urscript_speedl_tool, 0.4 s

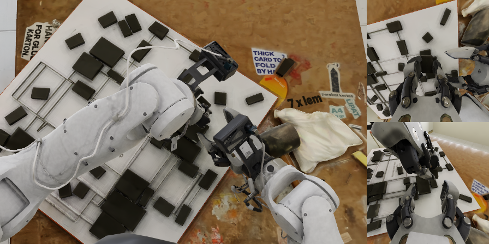R 59 882 255, -64 29 71, 74 0 67, 66. L 31 881 292, 30 91 27, 66 0 -75, 26. Camera 981, 0 96 28, 100 0 0

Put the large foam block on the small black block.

speedl(in_tool([0.001, 0.000, 0.008, 0.00, 0.00, 0.00]), a=5) # right
rq_move(118) # right
speedl(in_tool([0.000, 0.029, -0.002, 0.00, 0.00, -0.01]), a=5) # left
rq_move(221) # left
